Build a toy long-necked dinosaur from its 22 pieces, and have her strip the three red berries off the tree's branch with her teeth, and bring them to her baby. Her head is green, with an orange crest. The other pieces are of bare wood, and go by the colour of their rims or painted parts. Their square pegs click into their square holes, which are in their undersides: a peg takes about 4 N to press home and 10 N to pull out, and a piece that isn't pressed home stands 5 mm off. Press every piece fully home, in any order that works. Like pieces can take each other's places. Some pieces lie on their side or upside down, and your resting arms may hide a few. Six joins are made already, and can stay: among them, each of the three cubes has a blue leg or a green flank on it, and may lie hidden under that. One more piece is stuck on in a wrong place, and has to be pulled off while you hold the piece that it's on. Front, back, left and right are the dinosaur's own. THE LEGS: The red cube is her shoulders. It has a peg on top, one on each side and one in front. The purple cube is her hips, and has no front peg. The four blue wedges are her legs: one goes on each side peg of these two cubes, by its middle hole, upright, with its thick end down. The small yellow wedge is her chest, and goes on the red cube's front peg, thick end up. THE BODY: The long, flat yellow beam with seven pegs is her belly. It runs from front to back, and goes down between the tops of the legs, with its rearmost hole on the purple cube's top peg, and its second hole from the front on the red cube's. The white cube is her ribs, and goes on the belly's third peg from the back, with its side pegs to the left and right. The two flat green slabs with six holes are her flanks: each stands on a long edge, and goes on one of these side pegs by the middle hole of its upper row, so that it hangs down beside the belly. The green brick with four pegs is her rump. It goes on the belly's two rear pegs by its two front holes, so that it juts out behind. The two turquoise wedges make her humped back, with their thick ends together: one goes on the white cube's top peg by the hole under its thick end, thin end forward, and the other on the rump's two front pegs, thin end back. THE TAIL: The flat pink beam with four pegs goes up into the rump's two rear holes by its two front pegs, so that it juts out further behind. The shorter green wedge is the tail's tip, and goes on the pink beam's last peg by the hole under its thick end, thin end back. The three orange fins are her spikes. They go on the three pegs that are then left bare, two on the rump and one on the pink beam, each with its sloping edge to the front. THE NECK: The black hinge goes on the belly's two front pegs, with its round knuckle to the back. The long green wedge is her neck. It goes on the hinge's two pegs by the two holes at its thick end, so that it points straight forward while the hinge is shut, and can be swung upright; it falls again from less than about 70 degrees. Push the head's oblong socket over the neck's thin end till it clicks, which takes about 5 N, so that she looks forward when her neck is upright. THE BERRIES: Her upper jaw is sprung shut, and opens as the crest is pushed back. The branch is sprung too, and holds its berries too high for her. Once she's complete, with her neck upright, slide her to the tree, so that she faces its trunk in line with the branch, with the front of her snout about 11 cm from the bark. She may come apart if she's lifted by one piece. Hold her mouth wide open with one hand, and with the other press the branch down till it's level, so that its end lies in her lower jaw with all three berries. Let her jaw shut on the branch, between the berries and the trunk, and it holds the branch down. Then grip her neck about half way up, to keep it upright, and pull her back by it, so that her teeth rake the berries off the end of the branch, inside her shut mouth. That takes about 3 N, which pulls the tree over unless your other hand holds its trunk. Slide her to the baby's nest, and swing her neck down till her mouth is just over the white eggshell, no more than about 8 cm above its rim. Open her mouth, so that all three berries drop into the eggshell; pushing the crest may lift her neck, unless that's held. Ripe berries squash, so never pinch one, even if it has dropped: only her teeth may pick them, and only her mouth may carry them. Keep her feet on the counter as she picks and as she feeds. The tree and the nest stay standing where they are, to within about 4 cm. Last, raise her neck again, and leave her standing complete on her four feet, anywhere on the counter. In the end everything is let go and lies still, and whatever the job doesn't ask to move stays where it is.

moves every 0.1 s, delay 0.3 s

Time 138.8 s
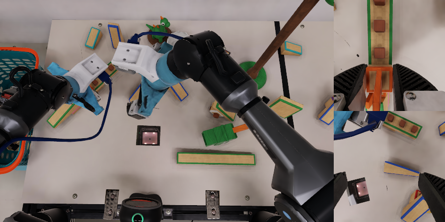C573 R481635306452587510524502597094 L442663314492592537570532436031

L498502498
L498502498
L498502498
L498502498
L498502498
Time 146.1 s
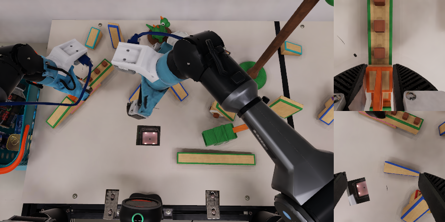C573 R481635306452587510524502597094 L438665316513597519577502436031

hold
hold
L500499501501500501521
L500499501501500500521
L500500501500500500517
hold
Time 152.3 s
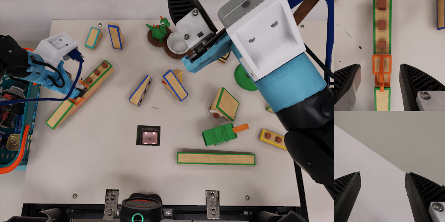C573 R513550314450485585579452538058 L437655314513597519576502436050

R548478490503508514500
R533486493502505509500
R532493493501506509500
R537497493500507510500
R544499492499508512500
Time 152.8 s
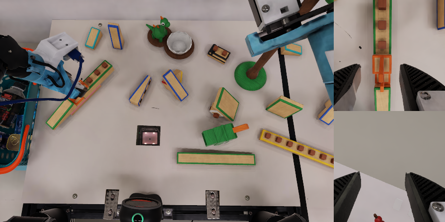C573 R534539311466472590592469525058 L437655314513597519576502436050

R532497493500506510500
R531498490500506511500
R536500488500507512500
R541502487499508513500
R543503485499509514500
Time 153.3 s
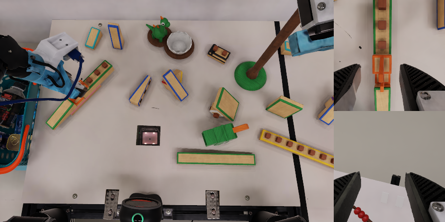C573 R547540310478471593597480517058 L437655314513597519576502436050

R543506484499509515500
R540508485499508514500
R538514490499509513500
R538519494498509512500
R539522497497510512500
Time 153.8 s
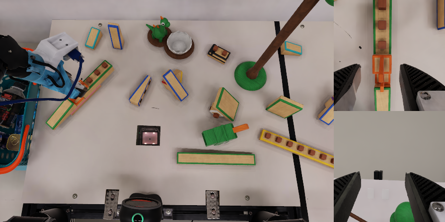C573 R564542304496470595600499504058 L437655314513597519576502436050

R527513497499507508500
R526514497499507507500
R529517497498508508500
R534522497498510509500
R525515497499507507500
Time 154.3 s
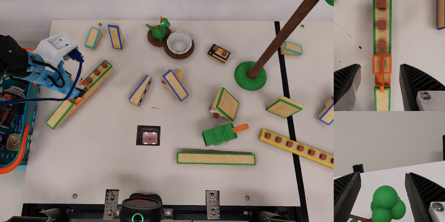C573 R578552304513477597599513490058 L437655314513597519576502436050

R524517499499507506500
R526519500498508505500
R530525502497509506500
R523518502498507505500
R521520504497506503500
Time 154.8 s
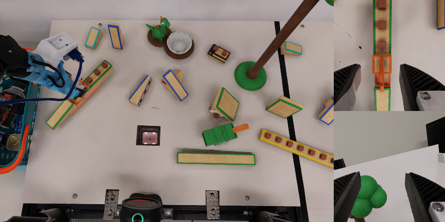C573 R588561304524484596596521480058 L437655314513597519576502436050

R523525507496507502500
R526532510493508502500
R520524508495506501500
R519524507495506500500
R521528508494506500500
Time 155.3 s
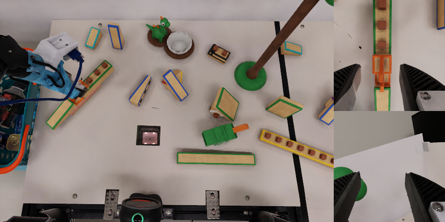C573 R596571305533492594592525470058 L437655314513597519576502436050

R524532509493507500500
R519524507494505500500
R518526506494505499500
R519529506493505499500
R521536507491505499500
